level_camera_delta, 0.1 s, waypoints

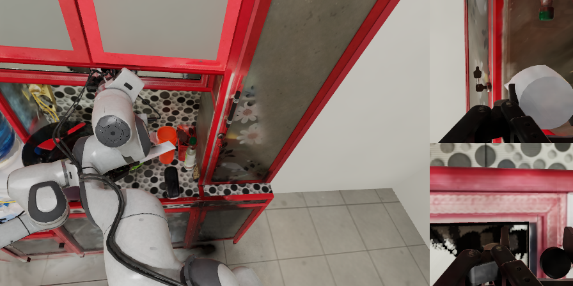R -235 530 646, -27 31 91, -96 0 -28, 53. L -160 760 494, 85 19 49, -50 1 87, 43. Camera 1095, 13 78 61, 99 -17 0

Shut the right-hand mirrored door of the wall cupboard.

R483485501507500501501 L500500500500500500461
